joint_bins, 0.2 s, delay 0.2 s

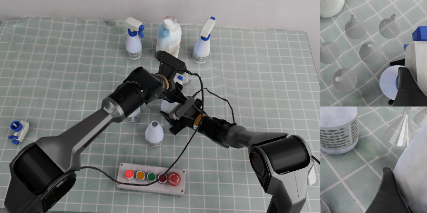R joints 17 114 -49 -45 -42 20, 400 -44 42, 57 69 -44, 77 -64 -1, 56. L joints -43 110 -98 5 45 -7, 399 -42 175, 47 -34 -82, -58 -82 0, 26. Camera -2 3 861, 44 -2 -90, 2 -100 3

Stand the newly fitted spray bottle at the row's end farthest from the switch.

128 128 128 128 128 128 118 128 128 128 128 128 128 37
